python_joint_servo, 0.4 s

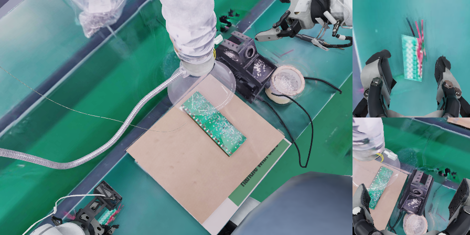R joints -111 -45 149 -120 -11 -27 74, 357 -461 341, 76 28 -59, 36 -93 2, 120. L joints 60 -59 -45 -92 58 -50 -62, 353 119 24, 1 -35 -94, -100 -4 0, 61. Camera 212 -17 945, 20 -22 -95, -74 -67 0
right.servo_j([-1.933, -0.777, 2.602, -2.093, -0.189, -0.476, 1.293])
right.gripper.move(0.120)
left.servo_j([1.047, -1.029, -0.780, -1.613, 1.015, -0.868, -1.089])
left.gripper.move(0.061)

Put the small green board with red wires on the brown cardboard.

left.servo_j([0.974, -0.997, -0.666, -1.566, 1.022, -0.825, -0.994])
left.gripper.move(0.060)
